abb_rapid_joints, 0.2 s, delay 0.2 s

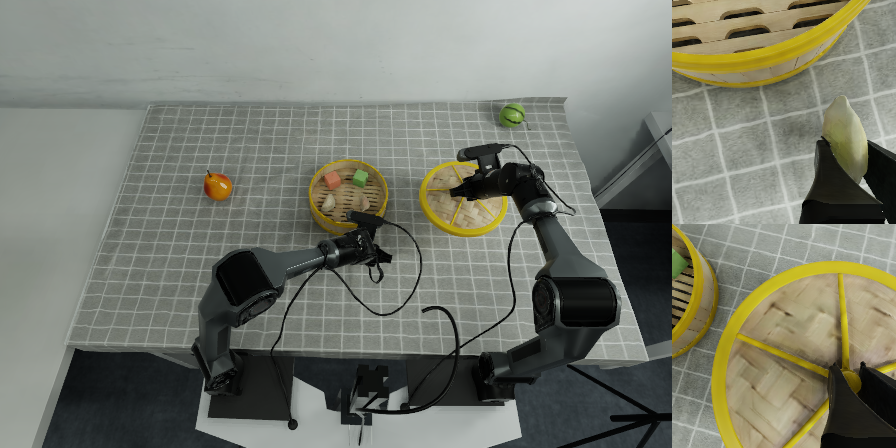R joints 0 93 -72 10 44 -19, 406 -265 160, 47 13 -88, 26 -97 0, 15. L joints -55 110 -72 21 41 -55, 280 -14 42, 33 -9 -94, -25 -97 0, 24. Camera -114 32 942, 47 2 -88, 3 -100 -1
T_ROB_R: MoveAbsJ [-0.2,93.0,-71.7,10.3,44.5,-19.1], vmax, fine, tool0;
T_ROB_R: g_MoveTo 14.6;
T_ROB_L: MoveAbsJ [-54.7,110.3,-72.0,21.2,41.4,-55.0], vmax, fine, tool0;
T_ROB_L: g_MoveTo 24.4;

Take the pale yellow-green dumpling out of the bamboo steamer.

T_ROB_R: g_MoveTo 0.0;
T_ROB_L: MoveAbsJ [-54.4,112.6,-70.6,22.4,38.3,-56.4], vmax, fine, tool0;
T_ROB_L: g_MoveTo 43.2;
